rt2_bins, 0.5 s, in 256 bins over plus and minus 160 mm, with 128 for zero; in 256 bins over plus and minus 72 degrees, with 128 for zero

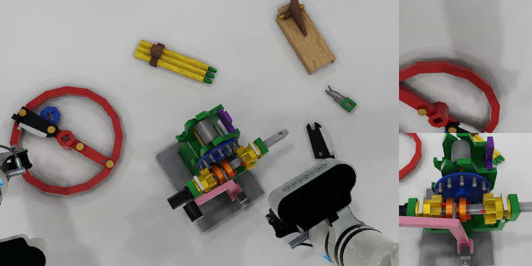R 288 -70 87, 44 24 -87, 46 -89 -1, 16. L 395 323 90, 49 7 -87, -15 99 0, 22. Camera 165 64 935, 27 -3 -96, -11 -99 0

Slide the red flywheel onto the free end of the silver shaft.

0 128 128 128 128 128 128 186 133 129 103 128 128 128 157
